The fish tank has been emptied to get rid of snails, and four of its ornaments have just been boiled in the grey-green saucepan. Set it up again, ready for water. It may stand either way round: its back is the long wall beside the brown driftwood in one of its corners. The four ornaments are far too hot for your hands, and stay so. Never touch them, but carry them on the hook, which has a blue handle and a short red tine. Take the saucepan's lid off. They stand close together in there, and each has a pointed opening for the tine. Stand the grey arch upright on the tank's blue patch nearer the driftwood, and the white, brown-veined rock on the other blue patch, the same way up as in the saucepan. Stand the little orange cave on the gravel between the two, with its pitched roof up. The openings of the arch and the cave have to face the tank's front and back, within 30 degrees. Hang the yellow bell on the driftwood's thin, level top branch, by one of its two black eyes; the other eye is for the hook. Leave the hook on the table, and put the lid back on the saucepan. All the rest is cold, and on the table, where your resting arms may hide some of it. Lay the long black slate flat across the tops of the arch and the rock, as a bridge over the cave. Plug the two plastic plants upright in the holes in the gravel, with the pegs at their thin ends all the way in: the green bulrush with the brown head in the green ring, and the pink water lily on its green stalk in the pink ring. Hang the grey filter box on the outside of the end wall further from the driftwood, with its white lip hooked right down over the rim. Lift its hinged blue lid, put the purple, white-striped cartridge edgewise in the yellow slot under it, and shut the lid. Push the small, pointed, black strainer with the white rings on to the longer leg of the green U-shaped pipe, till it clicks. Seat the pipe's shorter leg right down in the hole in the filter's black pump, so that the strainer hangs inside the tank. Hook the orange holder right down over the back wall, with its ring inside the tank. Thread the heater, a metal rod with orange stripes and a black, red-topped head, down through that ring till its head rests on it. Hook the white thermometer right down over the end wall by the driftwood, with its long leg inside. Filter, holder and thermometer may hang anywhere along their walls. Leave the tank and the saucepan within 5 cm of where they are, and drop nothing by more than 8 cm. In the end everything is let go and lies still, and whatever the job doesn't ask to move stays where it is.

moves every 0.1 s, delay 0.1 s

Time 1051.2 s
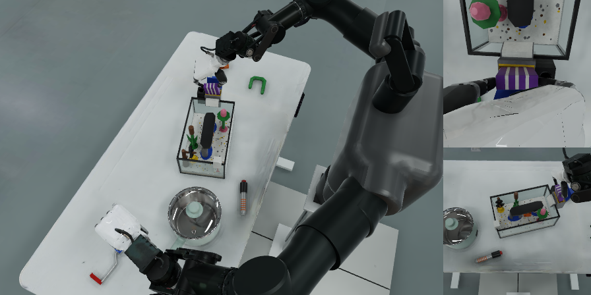C560 R488710435512599499401512511049e563634448 L440701312489590542423466554047e519631261

R503503503495501506490
R503503503495501505490e508494508
R503503503494501504490e508493506
R500499502494500505490
R500500503494501505490
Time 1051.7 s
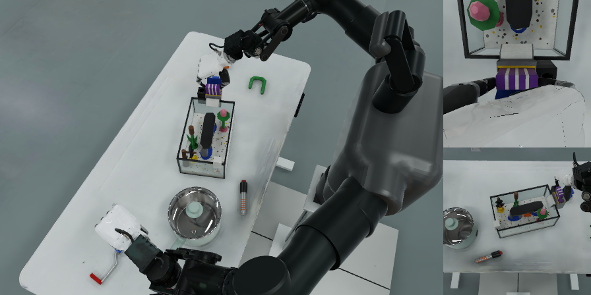C560 R489712436503599490401504511049e567633453 L440701312489590542423466554047e519631261

R502503504493501504490
R502503504493501504490
R502504503496501503490e504498503
R501505501e499496498
R498501499
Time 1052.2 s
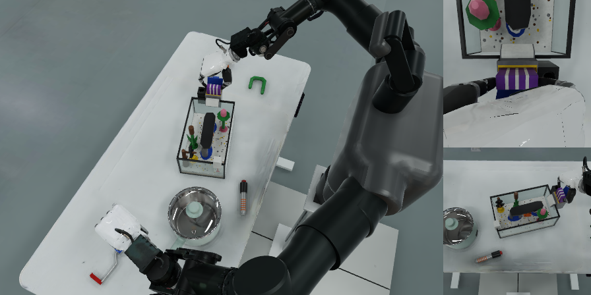C560 R490714437497598481401499513049e571634456 L440701312489590542423466554047e519631261

R498501499
R498501499
R499503499
R499503499
R499503500
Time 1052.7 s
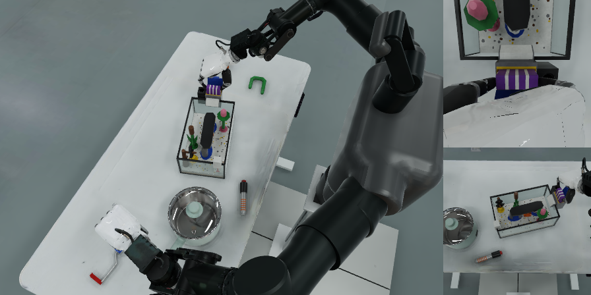C560 R490715437496598481401499513049e570634456 L440701312489590542423466554047e519631261

R499503500e496496495
R499503500e496495495
R496498498
R497499499
R498501499
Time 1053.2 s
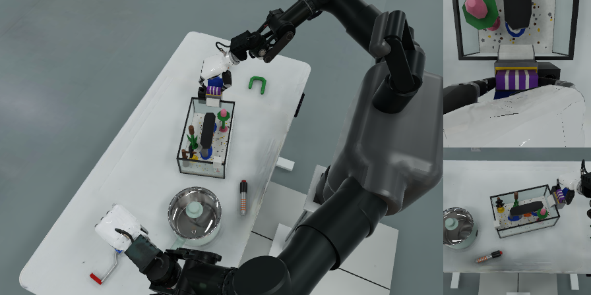C560 R490717437497598481401499513049e569633455 L440701312489590542423466554047e519631261

R498501499
R499502499
R499502500
R499502500
Re497496496
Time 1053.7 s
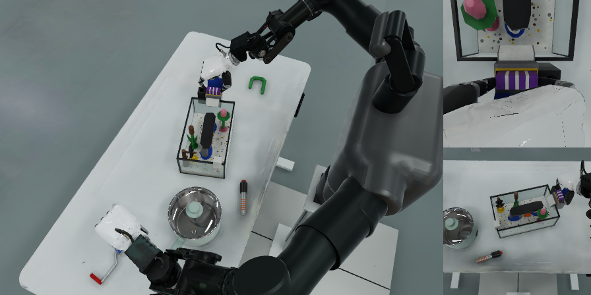C560 R490717437496598481401499513049e569633454 L440701312489590542423466554047e519631261

Re497496496
R497496499
R497497499
hold
hold
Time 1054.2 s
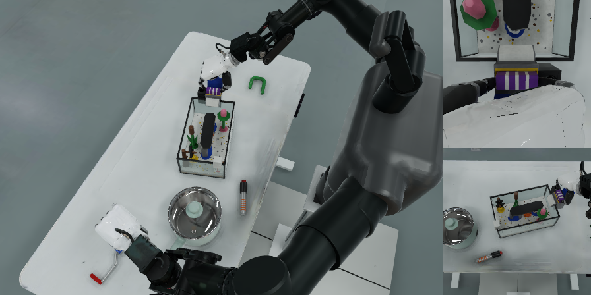C560 R490718437496598481401499513049e568633454 L440701312489590542423466554047e519631261

hold
hold
hold
R500500500500501500526
R500500500500501500526
R500500500500500500520
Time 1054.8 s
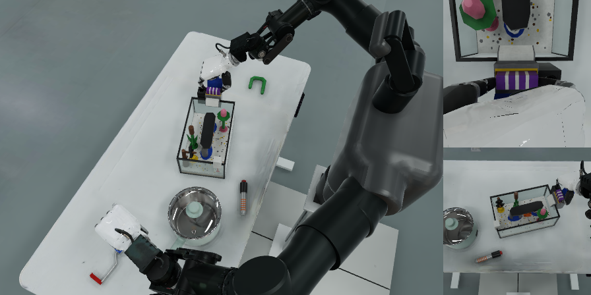C560 R490717437496598481401499513054e568633453 L440701312489590542423466554047e519631261

R500500500500500500505
hold
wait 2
R500494500
R500488500
R500485500
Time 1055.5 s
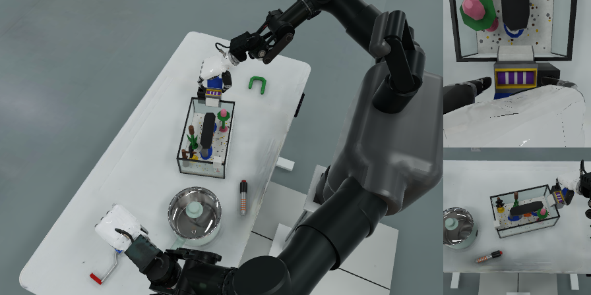C560 R490716437496598481401499513061e568632453 L440701312489590542423466554047e519631261

R501485501
R501489501
R500489501
R500487501e502488497
R500484501e503486497
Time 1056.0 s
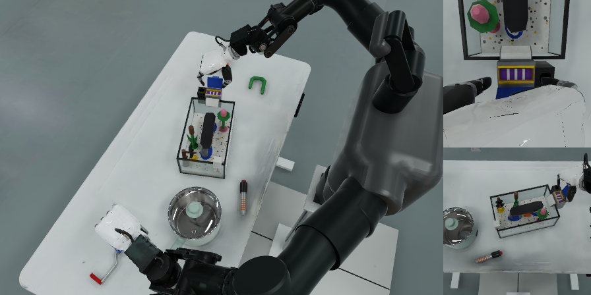C560 R490710437496598481401499513061e570628454 L440701312489590542423466554047e519631261

R499482500
R500489500
R500496500
hold
hold
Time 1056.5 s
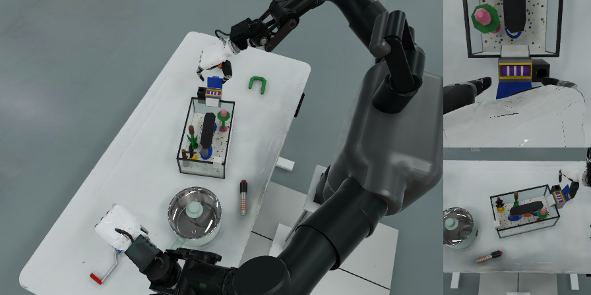C560 R490705437496598481401498513061e571624453 L440701312489590542423466554047e519631261

hold
R501494500
R501488500
R499484501
R500484501
R500488501
R500494501
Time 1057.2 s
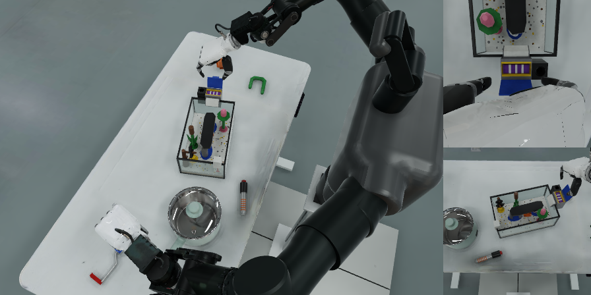C560 R490699437496598481401499513061e573621453 L440701312489590542423466554047e519631261

Re499496497
Re499496497
R498499498
hold
hold
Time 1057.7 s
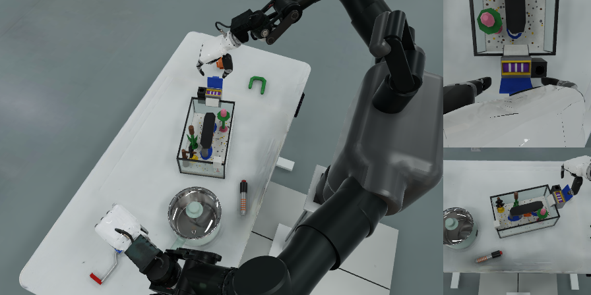C560 R490698437496598481401499513061e573620452 L440701312489590542423466554047e519631261

R498500498499499500500e499501500
R494498494497497501500e498505501
R488496488495494501500e498510503
R485494486492493502500e497516505
R483494486490492502500e497521507
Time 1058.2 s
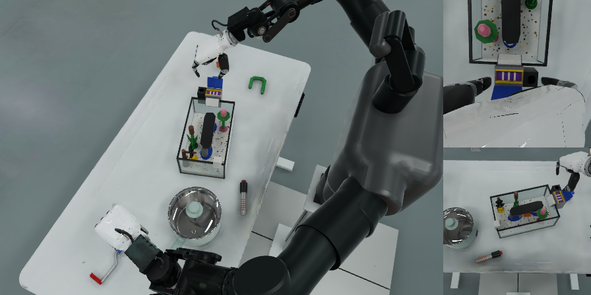C560 R485696432495597475400496506061e572623453 L440701312489590542423466554047e519631261

R484494490488492502500e497525508
R486495497487494501500e499528508
R489496504485495500500e500531508
R494499512484497499500e502533508
R500504521483500498500e504534508
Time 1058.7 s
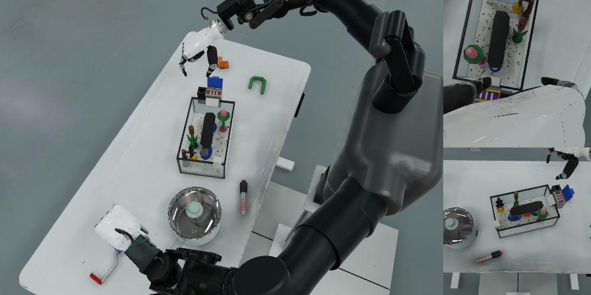C560 R477688428494587452401489494061e572635457 L440701312489590542423466554047e519631261

R507509527481502497500e507534507
R513514533481503495500e508533506
R518517537481505494500e510532505
R521520535480507494500e511529504
R523521531480507494500e511526503
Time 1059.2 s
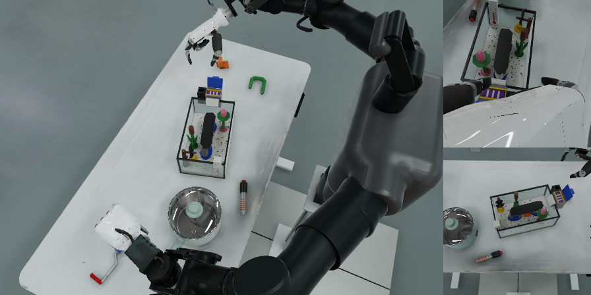C560 R481689442493566425400491500061e575651460 L440701312489590542423466554047e519631261

R524519530483507494500e510522502
R522517524485506495500e509518501
R517514518488504496500e506513500
R511510511493503497500e503508500
R504504502497501499500e503504500
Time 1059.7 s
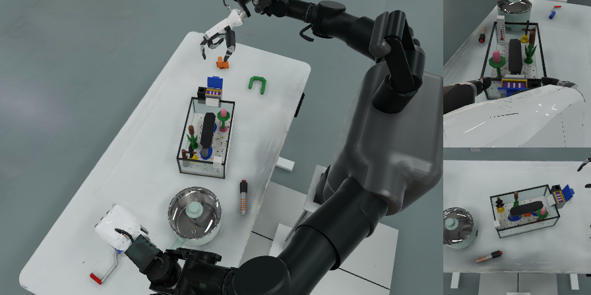C560 R491695454489545411401498511061e580660461 L440701312489590542423466554047e519631261

R502503500
hold
hold
hold
hold
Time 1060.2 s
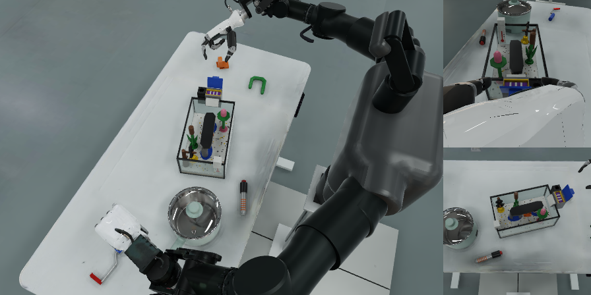C560 R492696454489543411401499512061e580661461 L440701312489590542423466554047e519631261

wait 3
R500506499505501500469
R500512498509502500469
R503515499509502500486
R503512501506501500500
R502511501507501500500
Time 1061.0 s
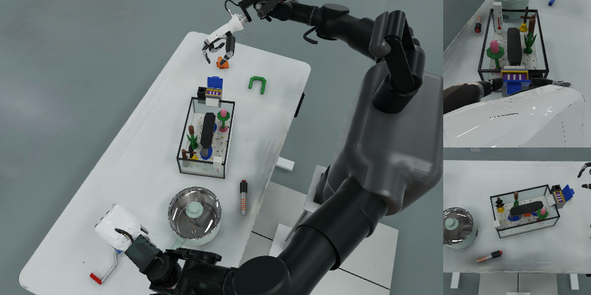C560 R491700453487552416401498513034e584663462 L440701312489590542423466554047e519631261

R501513500509502500500
R502514499509502500500
R503511500507501499500
R502511499506501500500
R501513499507501500500
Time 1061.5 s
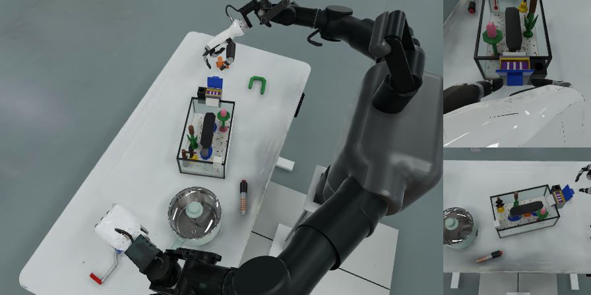C560 R492706452486564424401496515034e588665463 L440701312489590542423466554047e519631261

R502515497508501499500e506501502
R501511498506501500500
R500507496
R500510494
R500509493
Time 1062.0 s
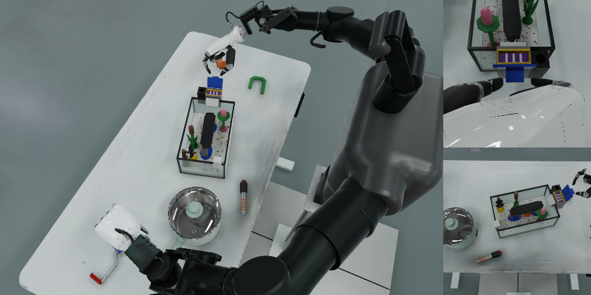C560 R491712451485570431401495516034e589666463 L440701312489590542423466554047e519631261

R500508493
R499507493
R499502489502500499500
R500497486505500499500
R500496490
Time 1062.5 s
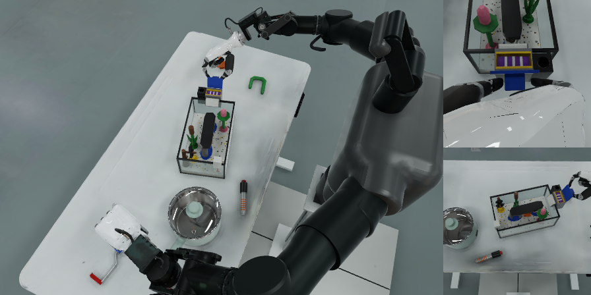C560 R491714447485572433401495517034e589668462 L440701312489590542423466554047e519631261

R500497491504500500500
R500497490507500500500
R500497491504500500500
R500500491505500500500
R499502488507500499500
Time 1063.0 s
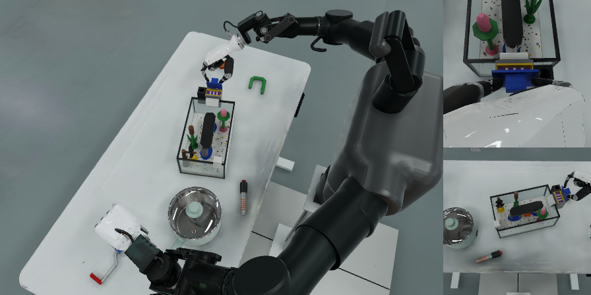C560 R490713442486578439401495516034e589668462 L440701312489590542423466554047e519631261

R499501489504499500500
R499502490505499500500
R499505489508500500500
R498502489504499500500
R498504491504499500500
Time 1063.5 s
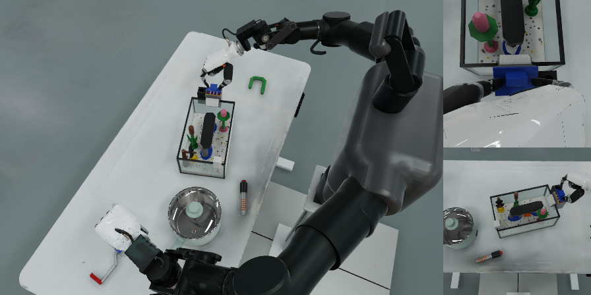C560 R490715438487585449401494516034e587669461 L440701312489590542423466554047e519631261

R499509493507500499500
R499505492504500500500
R499503494503500500500
R499506497505500500500
R499504496503499500500
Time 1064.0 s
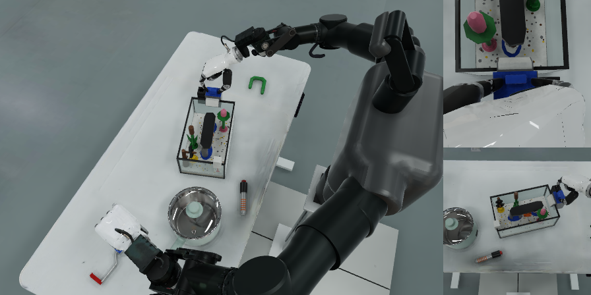C560 R489718435488589456401494516034e585670460 L440701312489590542423466554047e519631261

R501504497
R502498497
R503492497
R502487498
R499484502
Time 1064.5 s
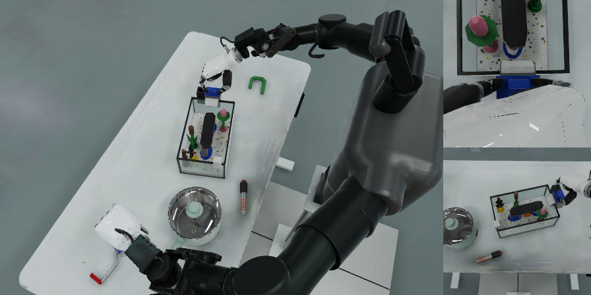C560 R490717434489590457401495514034e585670460 L440701312489590542423466554047e519631261

R499484502
R500484501
R500484501
R500485501
R499490502
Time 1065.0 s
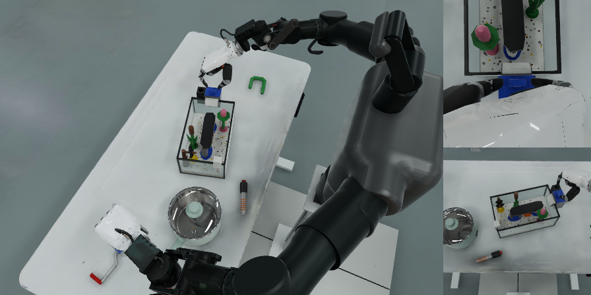C560 R490710434489590457401495515034e584667460 L440701312489590542423466554047e519631261

R499496502
hold
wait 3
R500500503e502501501
R500503507499501502500e506505501
R502508514497501502500e511511501
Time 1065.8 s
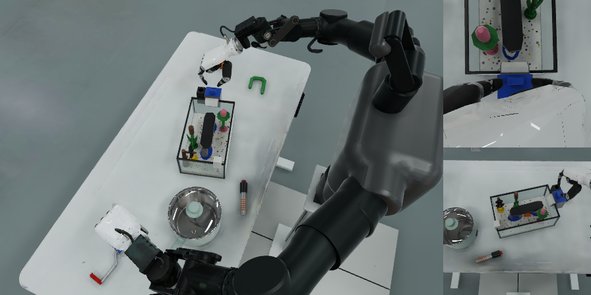C560 R489708435487590457401493514034e585667461 L440701312489590542423466554047e519631261

R506515523496502502500e517515501
R511522530496502502500e522518501
R517528535496503501500e526520500
R525534539497503499500e528520499
R533539541498502498500e531519498
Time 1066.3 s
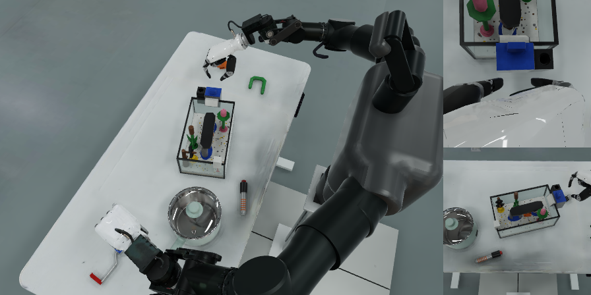C560 R493714449481586453402488517034e594674460 L440701312489590542423466554047e519631261

R541542541498502496500e533517497
R548543539499502494500e533515496
R551542535499502493500e531512495
R551539528499501493500e529509495
R547532522499501493500e525506496
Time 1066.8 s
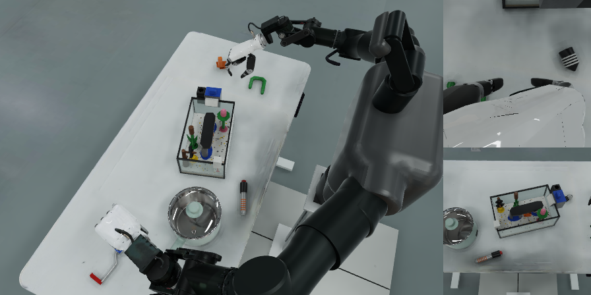C560 R514732468485586452402493519034e608682458 L440701312489590542423466554047e519631261

R538524516499501494500e519504497
R525516509499501496500e512502498
R511508503e505501499
R503502501
hold
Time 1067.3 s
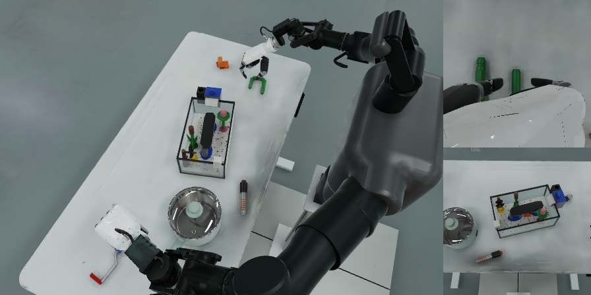C560 R526740473490586451402500520034e615683457 L440701312489590542423466554047e519631261

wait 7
R500504500
R500508499
R500510497
R499509497
R499508497e499496503
